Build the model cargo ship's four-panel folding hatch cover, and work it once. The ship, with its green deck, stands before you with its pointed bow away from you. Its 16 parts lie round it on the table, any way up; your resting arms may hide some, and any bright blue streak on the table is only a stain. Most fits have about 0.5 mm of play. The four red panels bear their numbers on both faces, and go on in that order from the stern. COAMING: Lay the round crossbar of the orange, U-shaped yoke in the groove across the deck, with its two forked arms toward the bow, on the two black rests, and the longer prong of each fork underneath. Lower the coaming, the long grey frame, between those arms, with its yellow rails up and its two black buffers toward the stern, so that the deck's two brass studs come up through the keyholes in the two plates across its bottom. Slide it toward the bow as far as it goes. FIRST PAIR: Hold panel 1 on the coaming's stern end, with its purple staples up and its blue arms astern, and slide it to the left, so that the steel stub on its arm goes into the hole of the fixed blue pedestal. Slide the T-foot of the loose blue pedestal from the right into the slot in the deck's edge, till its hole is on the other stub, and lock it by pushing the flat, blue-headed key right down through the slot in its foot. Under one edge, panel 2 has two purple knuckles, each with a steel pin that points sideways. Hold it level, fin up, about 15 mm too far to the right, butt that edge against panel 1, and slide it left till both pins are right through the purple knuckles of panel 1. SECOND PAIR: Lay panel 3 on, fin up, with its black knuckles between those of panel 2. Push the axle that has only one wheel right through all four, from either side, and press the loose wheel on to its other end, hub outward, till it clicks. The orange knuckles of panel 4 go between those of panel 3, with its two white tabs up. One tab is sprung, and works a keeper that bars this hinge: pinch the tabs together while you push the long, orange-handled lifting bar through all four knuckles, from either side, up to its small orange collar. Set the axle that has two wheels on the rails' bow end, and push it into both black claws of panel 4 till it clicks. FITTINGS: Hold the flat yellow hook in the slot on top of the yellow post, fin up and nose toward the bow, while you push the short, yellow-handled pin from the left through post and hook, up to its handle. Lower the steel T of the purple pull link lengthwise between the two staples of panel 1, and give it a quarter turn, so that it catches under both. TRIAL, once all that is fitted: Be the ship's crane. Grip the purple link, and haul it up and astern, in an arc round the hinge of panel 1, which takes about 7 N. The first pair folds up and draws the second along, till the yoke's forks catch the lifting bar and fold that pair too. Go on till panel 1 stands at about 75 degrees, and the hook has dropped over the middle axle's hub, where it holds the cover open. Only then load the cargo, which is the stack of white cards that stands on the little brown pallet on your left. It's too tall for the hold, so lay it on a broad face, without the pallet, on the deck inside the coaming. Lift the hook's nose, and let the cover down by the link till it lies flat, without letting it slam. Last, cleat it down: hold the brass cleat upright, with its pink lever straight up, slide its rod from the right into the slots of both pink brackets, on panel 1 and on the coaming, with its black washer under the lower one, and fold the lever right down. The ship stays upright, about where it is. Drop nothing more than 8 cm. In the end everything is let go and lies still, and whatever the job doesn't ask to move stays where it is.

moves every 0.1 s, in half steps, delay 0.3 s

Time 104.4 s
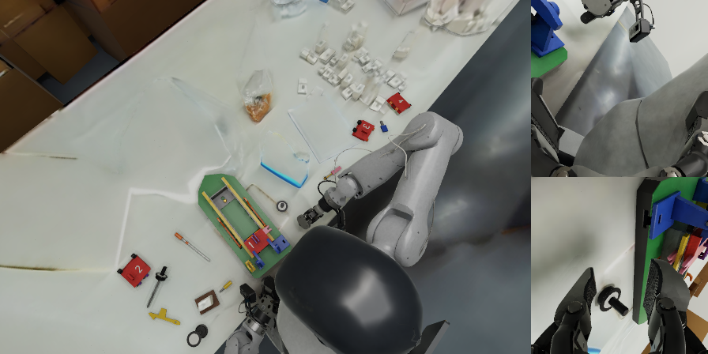C573 R535783293440569458444427460048e610669332 L519763238553502585553422468120e476719121

R606504613519512479500
R604504611519512479500
R603502610519512482500
R604502609519512482500
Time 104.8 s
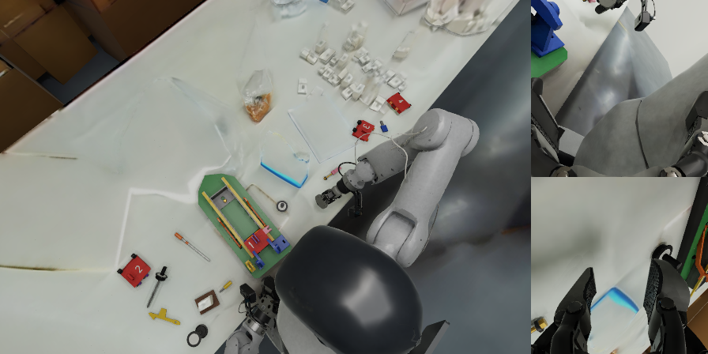C573 R555784315446579472433439458048e608655326 L519763238553502585553422468120e476719121

R604502609518512481500
R604502609516512482500
R604502609516512482500
R605504604516514482500
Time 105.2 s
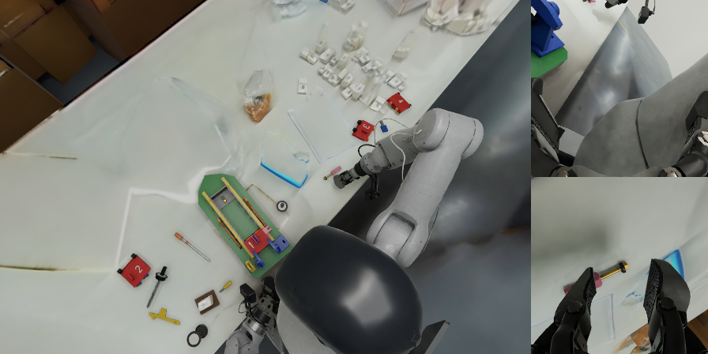C573 R576784337455588487422454457048e606651324 L519763238553502585553422468120e476719121

R604504603516514482500
R604504603516512482500
R604502606516512482500
R605504604516512482500
